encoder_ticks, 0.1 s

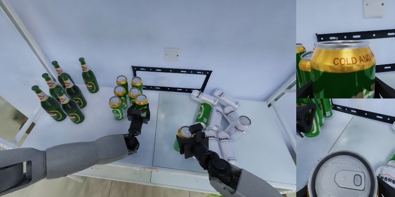R joints -2 -46 47 127 -48 -27 -34, 436 -54 168, 77 39 -51, 45 -89 -1, 66. L joints 31 48 -79 -97 36 -30 -58, 588 166 146, 99 -5 13, -5 -100 -3, 67. Torso joints -37. Base. Head 8 52. Camera 149 68 767, 61 9 -79, 15 -99 0
2020,1520,2587,3495,1501,1744,1656,66,2401,2590,1148,946,2460,1711,1391,67,-37,0,0,2048,2139,2643

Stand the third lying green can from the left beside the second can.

2020,1520,2587,3495,1501,1744,1656,25,2331,2580,1223,975,2388,1678,1395,26,-37,0,0,2048,2139,2644
